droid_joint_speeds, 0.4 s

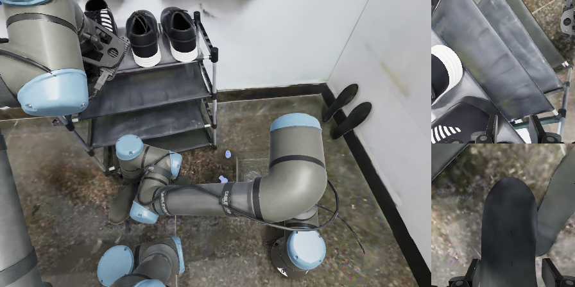R joints -15 -108 -97 -51 91 99, 290 285 172, 7 21 -98, -39 -89 -21, 66. L joints -83 -68 -71 -96 95 125, 382 239 660, 54 15 -83, -77 48 -41, 35. Camera -111 -9 1007, 57 -4 -82, -8 -100 -1

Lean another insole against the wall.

[-0.23, 0.09, -0.17, 0.16, 0.11, 0.11, 0.71, 0.00, 0.00, 0.00, 0.00, 0.00, 0.00, 0.60]
